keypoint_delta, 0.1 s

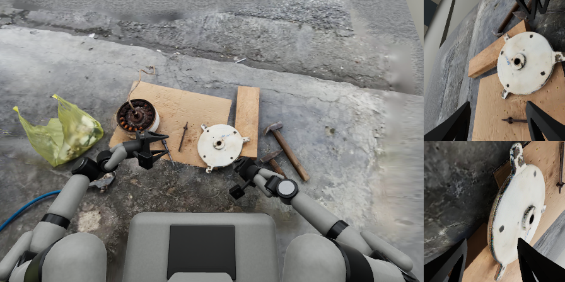R 112 867 227, -43 78 45, -63 -62 47, 50. L -153 733 273, 88 37 30, -6 72 -69, 53. Camera 951, 1 93 36, 100 -1 0

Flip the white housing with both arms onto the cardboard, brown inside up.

R499505499486492514485475508 L500500500500503497500497503
